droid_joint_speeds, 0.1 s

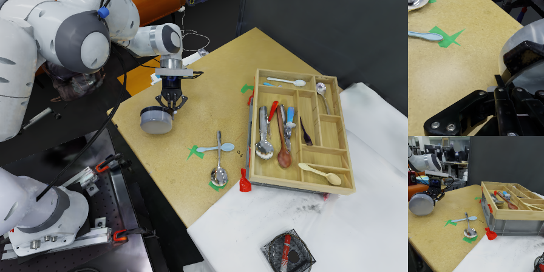R joints 36 56 2 -84 -24 85 -27, 438 201 50, -37 -76 -53, -93 35 13, 6. Camera 348 -286 791, 20 42 -88, 90 -43 0

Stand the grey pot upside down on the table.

[0.00, 0.00, 0.00, 0.00, 0.00, 0.00, 0.00, 0.95]
